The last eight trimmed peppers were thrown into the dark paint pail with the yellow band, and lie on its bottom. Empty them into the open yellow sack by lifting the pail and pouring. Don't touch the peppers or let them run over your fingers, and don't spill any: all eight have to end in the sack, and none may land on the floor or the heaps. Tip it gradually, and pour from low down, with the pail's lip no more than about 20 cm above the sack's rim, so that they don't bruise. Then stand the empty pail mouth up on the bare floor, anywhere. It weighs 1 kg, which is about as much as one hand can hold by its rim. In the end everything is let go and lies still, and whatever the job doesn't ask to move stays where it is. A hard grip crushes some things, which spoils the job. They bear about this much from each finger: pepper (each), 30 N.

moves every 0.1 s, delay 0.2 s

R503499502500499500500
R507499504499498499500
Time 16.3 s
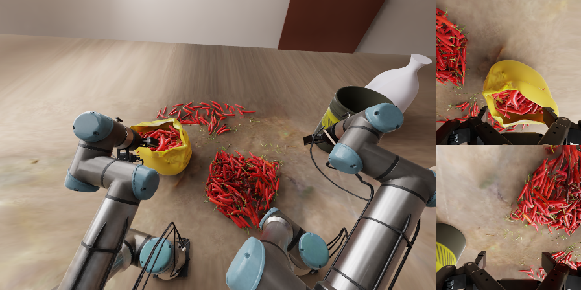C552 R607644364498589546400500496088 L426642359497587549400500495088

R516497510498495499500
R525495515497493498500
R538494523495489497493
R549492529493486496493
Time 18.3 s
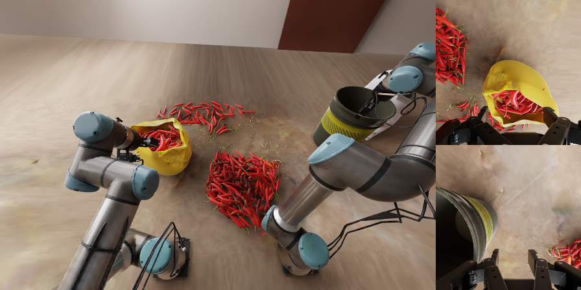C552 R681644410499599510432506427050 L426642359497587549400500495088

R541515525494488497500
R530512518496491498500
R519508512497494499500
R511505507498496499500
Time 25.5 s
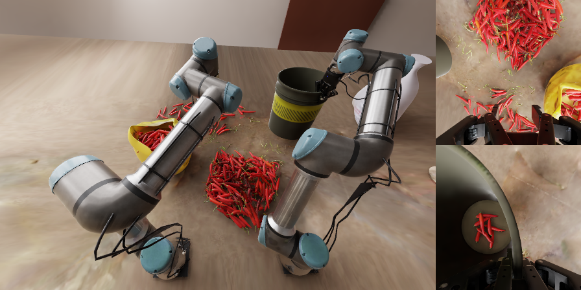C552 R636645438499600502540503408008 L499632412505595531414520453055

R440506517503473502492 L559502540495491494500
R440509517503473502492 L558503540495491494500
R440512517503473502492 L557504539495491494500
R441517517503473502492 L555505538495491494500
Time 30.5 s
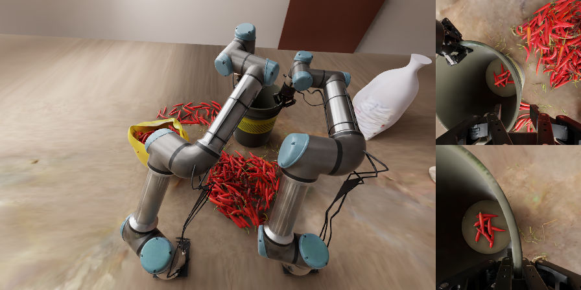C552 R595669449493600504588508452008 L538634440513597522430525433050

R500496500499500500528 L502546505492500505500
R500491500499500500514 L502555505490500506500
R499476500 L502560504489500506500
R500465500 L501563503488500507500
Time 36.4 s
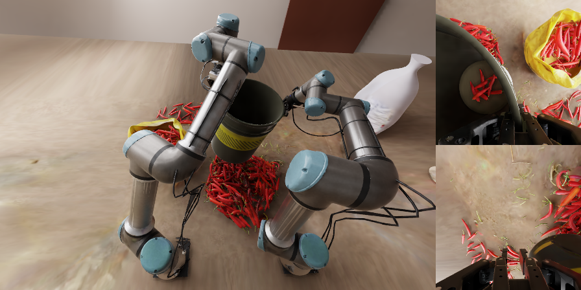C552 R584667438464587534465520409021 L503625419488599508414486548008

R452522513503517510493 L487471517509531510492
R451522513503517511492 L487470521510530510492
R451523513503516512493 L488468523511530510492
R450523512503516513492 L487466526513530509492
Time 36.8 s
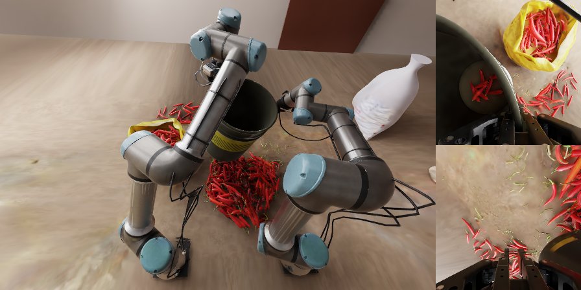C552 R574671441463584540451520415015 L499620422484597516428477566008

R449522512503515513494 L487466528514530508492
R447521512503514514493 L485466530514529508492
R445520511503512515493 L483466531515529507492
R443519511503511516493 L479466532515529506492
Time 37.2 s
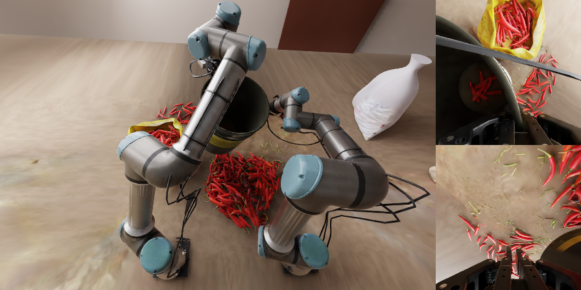C552 R562676444461579548438516423008 L496613428482594530449465578008

R441519510503509517493 L477467532516529506492
R438518510503508518500 L473467532516529505492
R436517509503507518500 L470468532517529504492
R434515509503505519500 L466469532517528503492
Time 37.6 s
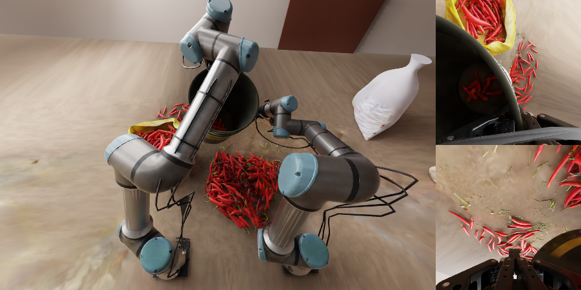C552 R547681447455571555429509430001 L491605436487588546474452584008

R432514509503504519500 L463470531518528502492
R430512510503502519500 L459472530518528501492
R428510510503501519500 L457473529519528500492
R425507511504500520500 L454474528519528499492
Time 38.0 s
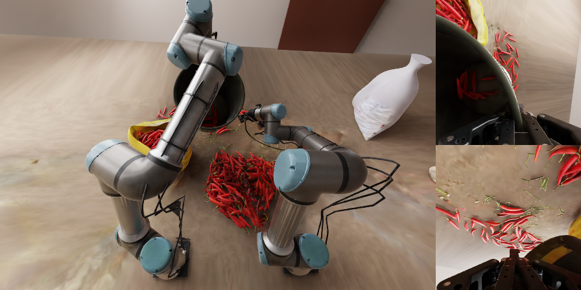C552 R533684449449563558425500434000 L484599443496581558492442581008

R424504513504500520500 L452475527520527498492
R421501514504499521500 L450476526520527497492
R419499516504499521500 L449477525520527496492
R416495517504498521500 L448479524520526495492
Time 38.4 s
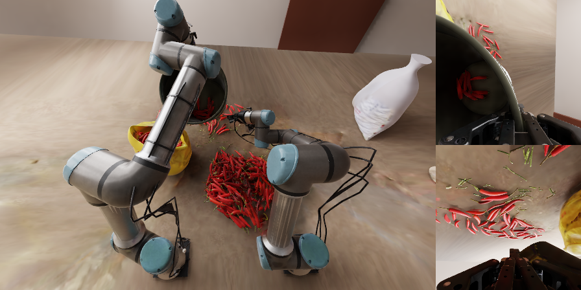C552 R513685452438550561426489434000 L472593451513571569512429570008

R414493519505498522500 L447480522520526494492
R412490519505497522500 L450483521519524493492
R411488518505497523500 L453485518517522493492
R411487515505496523500 L460487514515519493492
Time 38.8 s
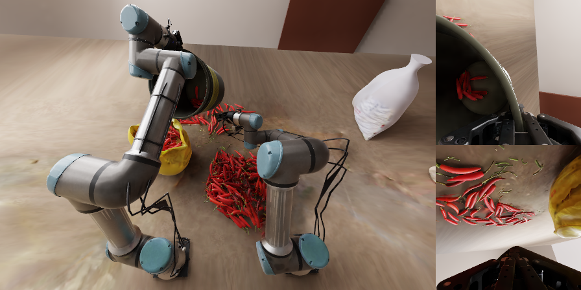C552 R496684456431538562429479433000 L461589456530560574521420556008

R413487512505496523500 L466489511513516494492
R417487507504495522500 L474489508510512495492
R422488504504495521500 L480491506508509496492
R432490500503495519500 L487493504505506498492
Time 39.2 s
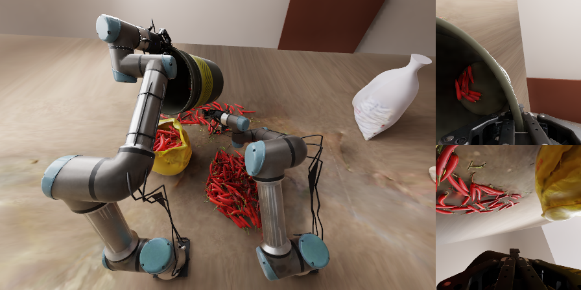C552 R475680460424521561436469430000 L451587460545549574524413543008

R440491498502496517500 L492494502504503499492
R453494497502496513500 L496495501503502499493
R464496496501497510500 L498495500
R476498497501498507500 L499496500
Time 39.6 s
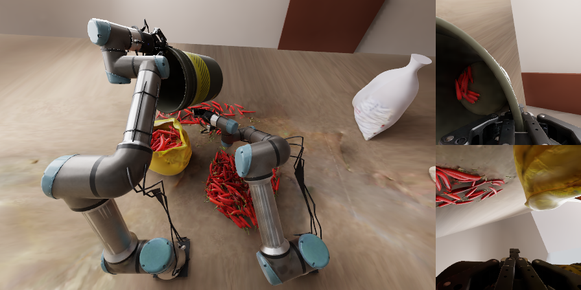C552 R458677460419507558444461427000 L447586461550545574524411538008

R486500498500499504500 L500496500
R492502499 L500497500
R496502500 L500498500
R498503500
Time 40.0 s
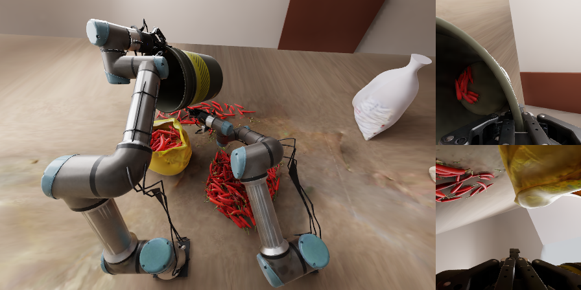C552 R451675459418500557448458425000 L447586461551544574524410536008

R498503500
R499503500
R499502500
hold
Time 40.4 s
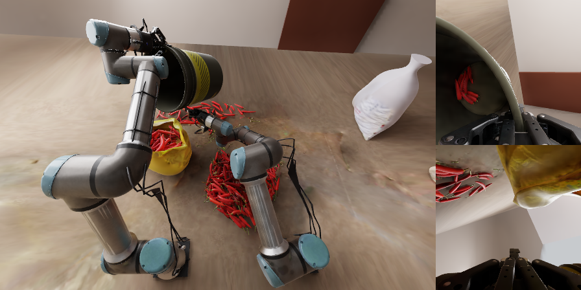C552 R450675459418500557449458425000 L447585461551543574524410535008

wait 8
R501498501 L499499499
R502498502501500499500 L497499499
R504495504503500498500 L492500497502500499492
R505492507504500497500 L487500495503500498492
R508489510506500496500 L481501491505500497492
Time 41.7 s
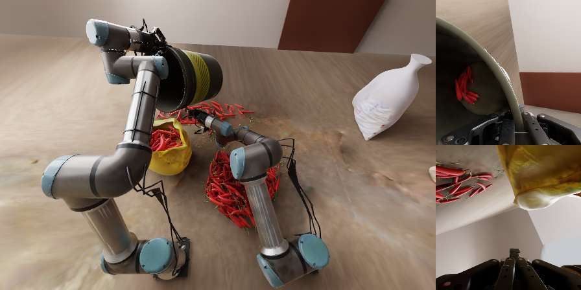C552 R450676459418501557448458425000 L446586461551543574524410536008

R509487512508500495500 L478502487507500496492
R510486513510500494500 L475505482509500494492
R510485513511500493500 L474507478510500493493
R510486512512500492500 L475510474512500492492
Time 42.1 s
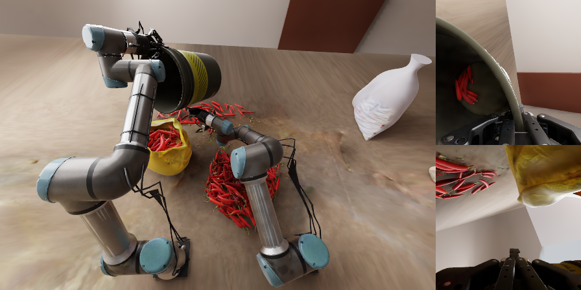C552 R452674461418501557447463424000 L443586460552540576522408533008

R509487511513500491500 L475512471512500491492
R508490510513500491500 L476514468513500491493
R506492508514500491500 L476516467513500491492
R505494506514500491500 L477517466514500491492
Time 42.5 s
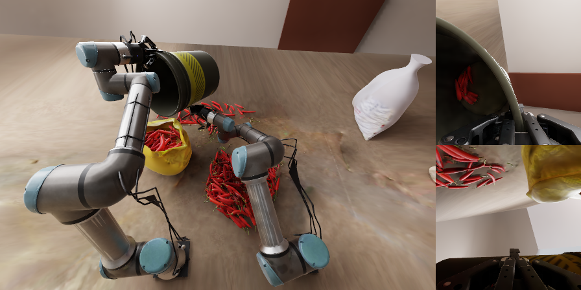C552 R454671464418500557445475420000 L436589453555528579515404523008

R504497505514500491500 L477518465514500491492
R503500503514500490500 L476522466513500490492
R502501502514500490500 L476524466513500490492
R501498501513500491500 L476523466513500491492
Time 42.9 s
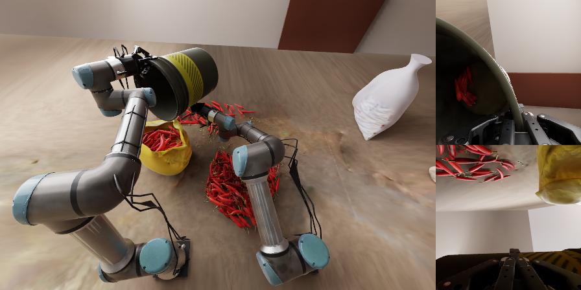C552 R455670466418500557444487418000 L431592446556515581509401513008

R500496500513500491500 L476521466512500491492
R500494500512500492500 L477520468512500491492
R499493499512500492500 L478519470511500492492
R499492498511500492500 L480517472510500492492
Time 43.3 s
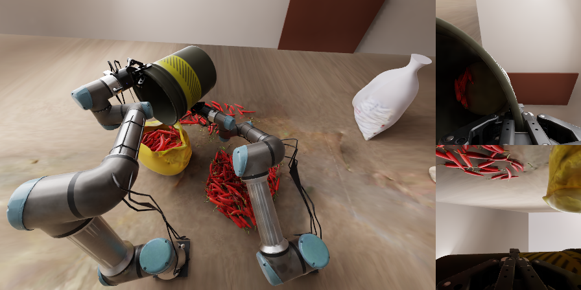C552 R455670466418500557443501418000 L426597438557502582501400501008

R499491498510500493500 L481516474510500493492
R498489497509500493500 L482513476509500494492
R498488497509500494500 L484511478508500494492
R498486497508500495500 L485508480507500495492
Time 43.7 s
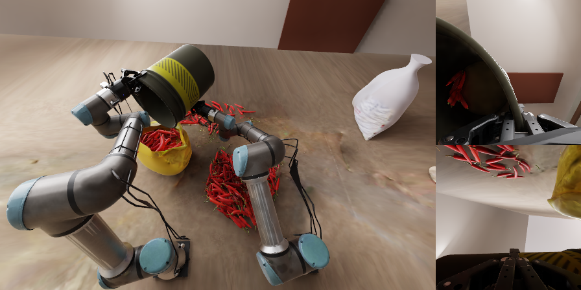C552 R455669466418500557444512418000 L421601431556491582495400492008

R498484497508500495500 L486506481507500495492
R498484496507500495500 L487504483506500495492
R498484496507500496500 L487503484506500495492
R498484496506500496500 L488503485506500495492
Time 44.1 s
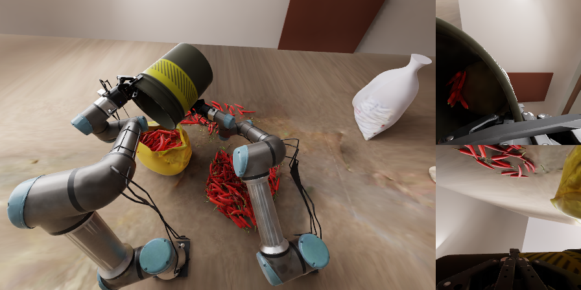C552 R454667465418500557445520419000 L417602425556483581490402485008

R498485496506500496500 L488503486505500496492
R497485496506500496500 L489503486505500496492
R497486496505500496500 L490504487505500496492
R497487496505500497500 L490504488504500496492
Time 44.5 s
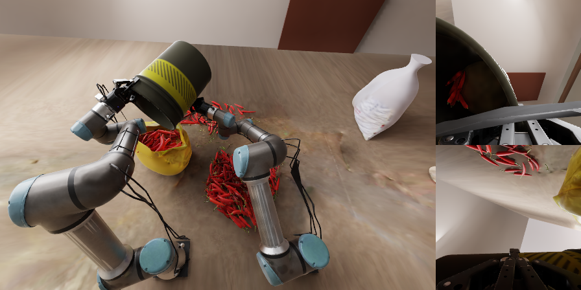C552 R454663465418500557445526420000 L415603422555476580487403480008

R498487497505500497500 L491504489504500496492
R498488496505500497500 L491504490504500497492
R498488496505500497500 L491504490504500497492
R498489496504500497500 L492504491503500497492
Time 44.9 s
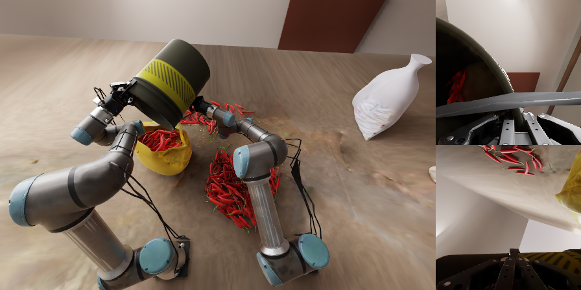C552 R454661464418500557446532422000 L412603418555471579484404476008

R497489496504500498500 L492504491503500497492
R497490497504500498500 L493504492503500497492
R498490497504500498500 L493504493503500497492
R498490497503500498500 L493503493503500498492
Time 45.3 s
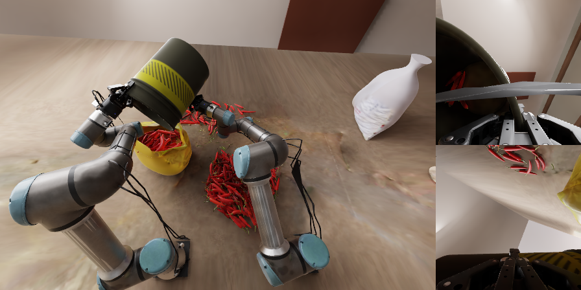C552 R453659463418501557447535423000 L411603416554467578482405473008

R498490497503500498500 L493503494502500498492
R498490497503500498500 L493503494502500498492
R498490497503500498500 L494503494502500498492
R498489497503500498500 L494502494502500498492
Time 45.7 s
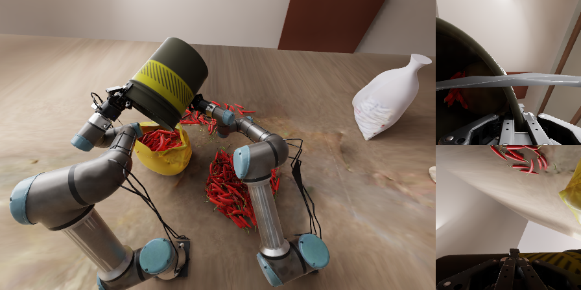C552 R453657463418501557448538424000 L410604414554464577480407470008

R498489496503500498500 L494501494502500498492
R498488496503500498500 L494500494502500497492
R498487496503500499500 L494500494502499497492
R498487496503499499500 L494499495502499497492
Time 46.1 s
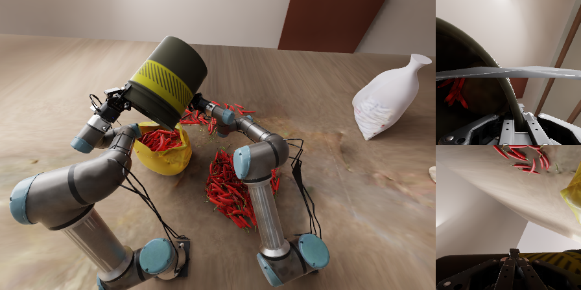C552 R452656462418501557448541425000 L408604412553462576479407469008

R498487496503499499500 L494499495502499498492
R497487496503499498500 L494500495502500498492
R497486496504500498500 L493499494503500498492
R497486496504500498500 L493499494503500498492
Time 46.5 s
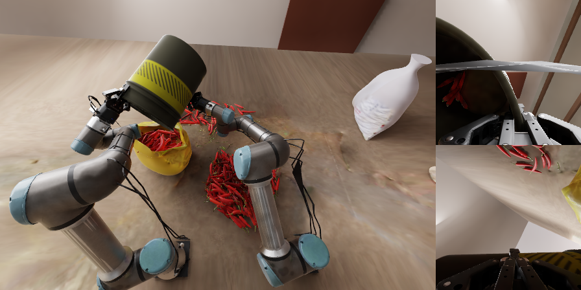C552 R452653462418501557449543425000 L407604410552460575477409467008

R498485497504500498500 L493499494503500498492
R498485496503500498500 L494499495502500498492
R498485496503500498500 L494499495502500497492
R498485496503500499500 L494499495502500497492
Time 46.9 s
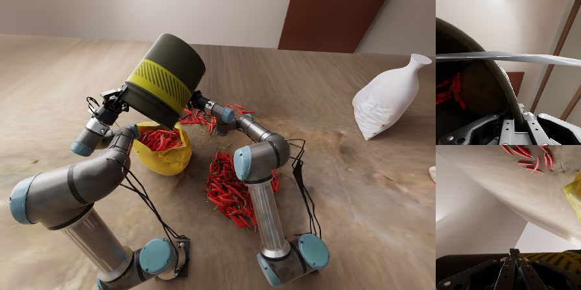C552 R452651461418501557450546427000 L406603408552457574476410464008

R498486496503500499500 L494500495502500497492
R497486496503500499500 L494500494502500498492
R497486496503500498500 L494500494502500498492
R497486496504500498500 L494499494503499498492
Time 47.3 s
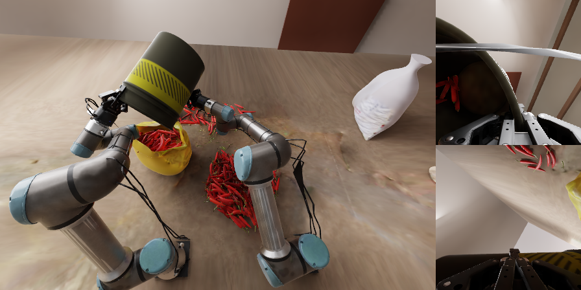C552 R451649461418501557450548428000 L405603407551454573474411462008

R497486496504500498500 L494499495503500498492
R497486496504500498500 L494499495503500498492
R497486496503499498500 L494500495502500497492
R497486495503499499500 L494499495502500497492
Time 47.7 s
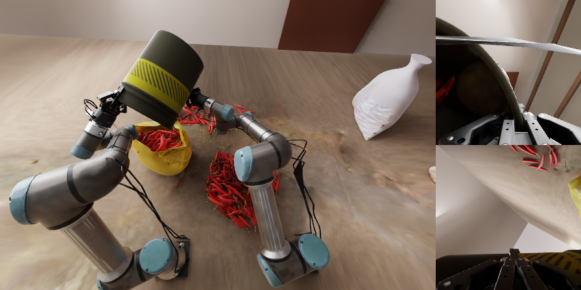C552 R451646460418501557451550429000 L404602405550452572473412460008

R497486495503499499500 L494500495502499497492
R497486495503500499500 L494500494502500498492
R497486495503500498500 L494500494502499498492
R497486495503500498500 L493500494502500498492
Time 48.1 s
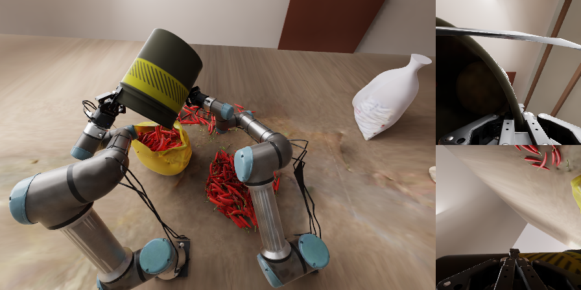C552 R451644459418501557452553430000 L403602404550450571472414458008

R497486495504500498500 L494500495502500498492
R497486495504500498500 L493501495502500497492
R497486495504500498500 L494500495502500497492
R497485495503500498500 L494499495502500497492
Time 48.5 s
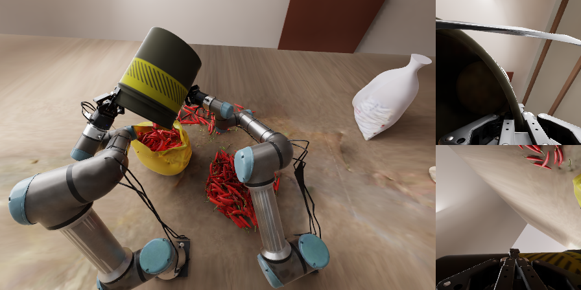C552 R450641459418501557453555431000 L402601402549447570470415456008

R497484495503499499500 L494498495502500498492
R496484495503499499500 L494498495502500498492
R496484495503499499500 L494497495503500498492
R497485496503500499500 L495497496502500498492
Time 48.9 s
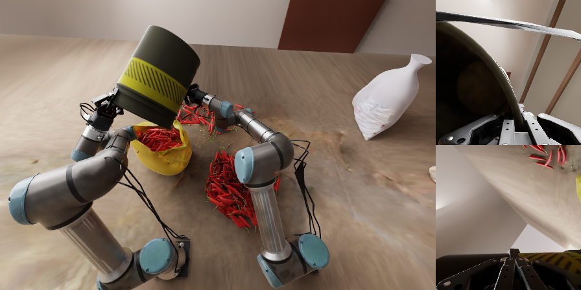C552 R450639458418501557454557432000 L401601401548445568469416455008

R497486496 L495498497
R498489497 L496499498
R498491497 L497500499
R499493497 L498500500
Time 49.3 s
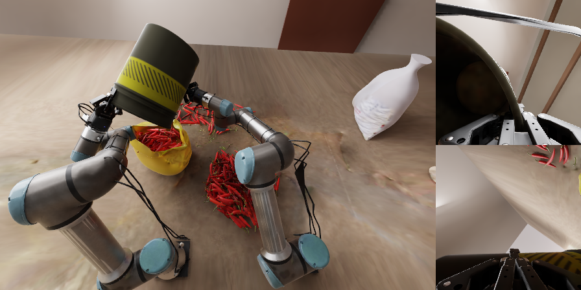C552 R449636457418500557454559434000 L400600399547443567468418453008

R499494498
R499495498
R499497498
R499498498
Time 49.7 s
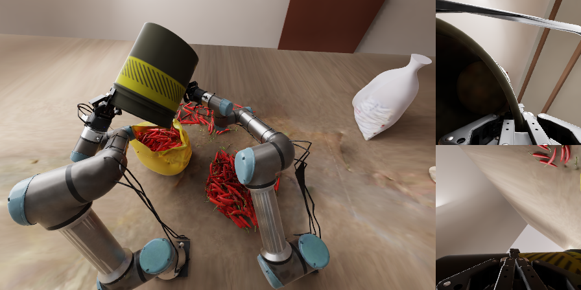C552 R449635457418500557454560434000 L399600399547443567468418453008

R499498498
R498499498
R498499498
R498499498
R498499498
R499499498
R499499498
R499500498
R499500498 L501502501
R499500498 L501502501
R499500499 L502499503
R500501501499499501500 L504497505499499501493
R501502503497498502500 L508493509497499502493
R503503505495498503500 L512488513495499504493
R504506507492497506500 L518481518492499506492
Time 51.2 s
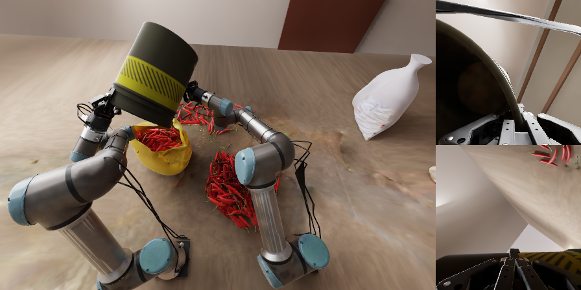C552 R449634457418500557454559434000 L399599399546443568468418453008

R505508509489497507500 L523476523489499508492
R506509511486497510500 L528468529486499510492
R507509512484497511500 L533462534484498511492
R506509510482497513500 L536458538481498513492
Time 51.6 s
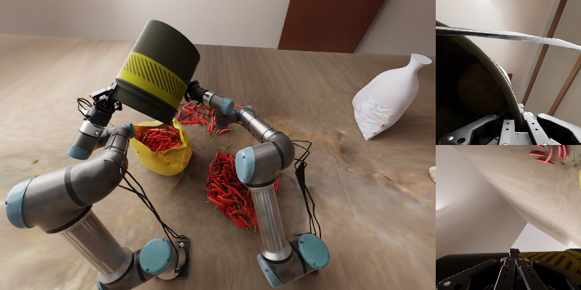C552 R450635459417500556453554430000 L402595403548449571472414457008

R505509509481496513500 L538455540480498513493
R503508505480496514500 L538454541479498514492
R501506502479496514500 L537454541478498514492
R497505497478496513500 L534456540477498514492
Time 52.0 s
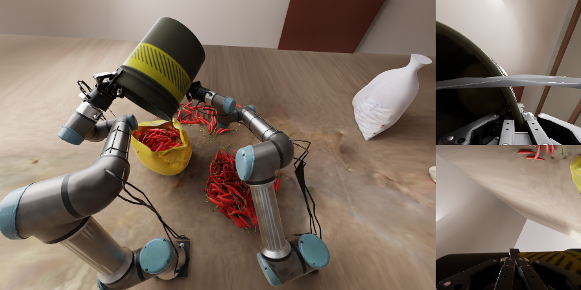C552 R452637462416500555450538423000 L409585412550464579481407470008

R493504494477495513500 L531457539477497513492
R486504489477495513500 L524461537477497513492
R479504485477494512500 L518465534477496513492
R470509480478494512500 L508471529477495512492
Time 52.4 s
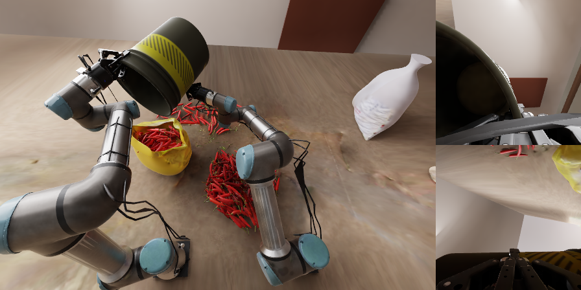C552 R452638462414501552449515415000 L418572424550488586493401490008

R462514477479493511500 L500476525478495511492
R455520474481493510500 L492482520480494510492
R451526472482492509500 L486486516481494509492
R451530471484493508500 L477490512483493509492
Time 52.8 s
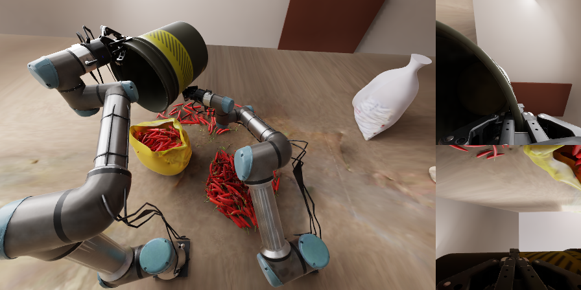C552 R446640458412502548452497412000 L419565430547506588501400506008

R453534471484493507500 L470493510483492509492
R460535472486494506500 L459495507483491509492
R466534473487494506500 L448498504483489509492
R477530474489495505500 L436503501483488508492
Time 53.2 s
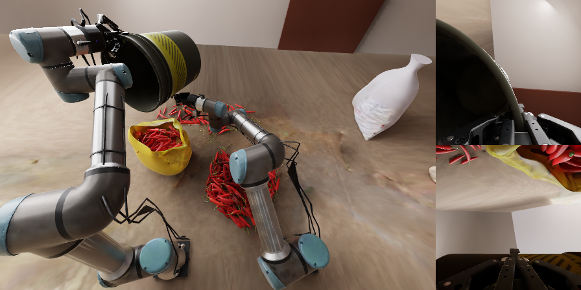C552 R433646450409502541459480411000 L413563434540525588508403524008

R486527476490496504500 L427508498483487507492
R498523479492497503500 L419513495484487507492
R507519482494498502500 L414516492485486506492
R516512484496498501500 L411520490486486506492
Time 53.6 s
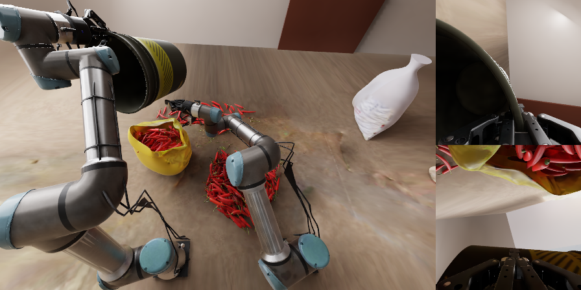C552 R427651443407501537464471411000 L397564435529540587510409539008

R522508486 L410522488487486505492
R529505489 L409526486487487504492
R532504490 L409528484488487504492
R534502491 L410531482487487504493
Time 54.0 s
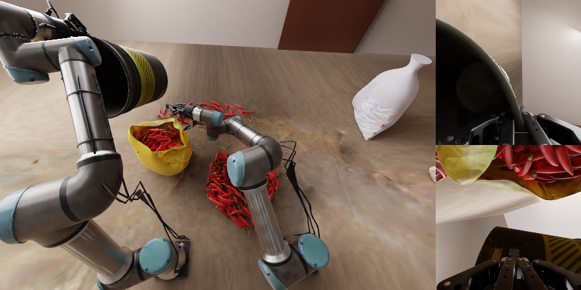C552 R430653439407501536466468412000 L378568433518551584509414550008

R536501491500501500500 L411534481487488504493
R536501492 L414538479486488504493
R537500492501502499500 L416541477485489503493
R536500493 L421545475484490503493
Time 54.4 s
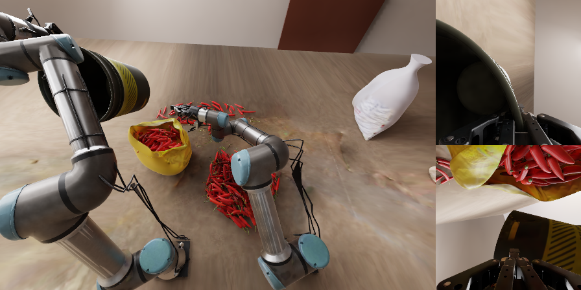C552 R438653436407501536466468412000 L356576429507560580505420560008

R536500493 L425549473483491502493
R533500494501501499500 L434553471481493502493
R531500495 L441557469479495501493
R526500496 L453560468477497501493
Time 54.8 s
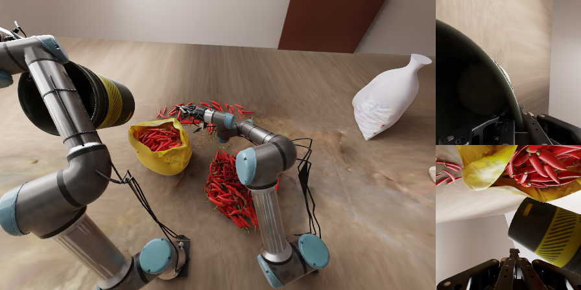C552 R446652434407501537465470412000 L337587423499570571501429570008

R523501498501501499500 L462562468476499500493
R517501499 L473563468475501500493
R513502500 L481563468474503500493
R509503501 L490564469474505500493
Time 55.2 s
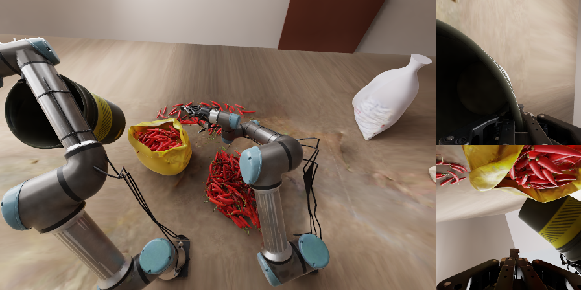C552 R452651433407501537464471411000 L324601415497582557499443582008

R506503501 L496564469474506499493
R504504502 L502564470475507500493
R503504502 L507564471475508500493
R503504502 L511567472476510500493
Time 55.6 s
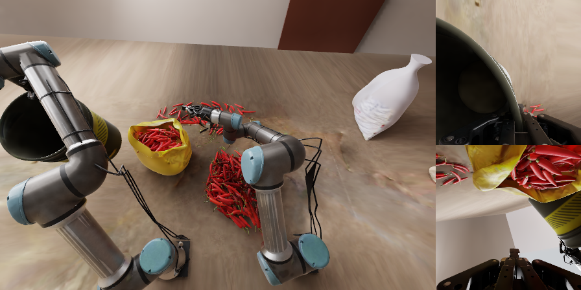C552 R454651433407502538464471411000 L321619407499594535502465594008

R502503501 L514565472476511501493
R501502501 L517566473477511501493
L518567474478512502493
L518563476480511502493
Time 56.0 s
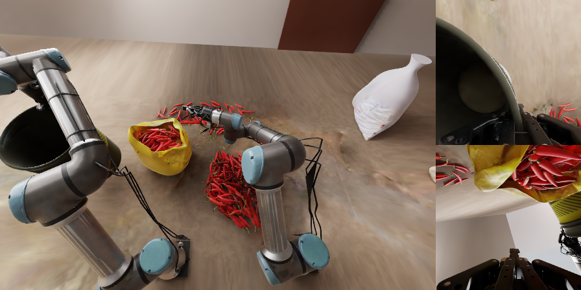C552 R455651433407502538463471412000 L323635400501599515509485598008

L517559478482511502493
L514550482485509502493
L512543485488508502493
L509533489491506502493
